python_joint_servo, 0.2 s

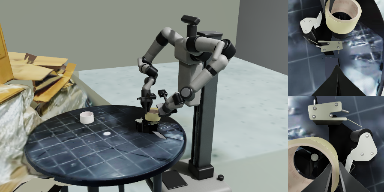R joints -32 26 -70 -127 -5 73 -36, 311 92 97, 9 38 -92, 100 0 10, 10. L joints -32 99 -61 -116 27 -24 -49, 283 249 142, 3 -71 -70, -100 -3 0, 0. Camera 919 1697 827, -32 -88 -34, -94 34 0
right.servo_j([-0.560, 0.454, -1.225, -2.217, -0.088, 1.275, -0.622])
right.gripper.move(0.010)
left.servo_j([-0.559, 1.736, -1.066, -2.021, 0.479, -0.415, -0.852])
left.gripper.move(0.000)

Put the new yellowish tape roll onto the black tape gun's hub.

right.servo_j([-0.547, 0.449, -1.231, -2.193, -0.102, 1.249, -0.610])
right.gripper.move(0.000)
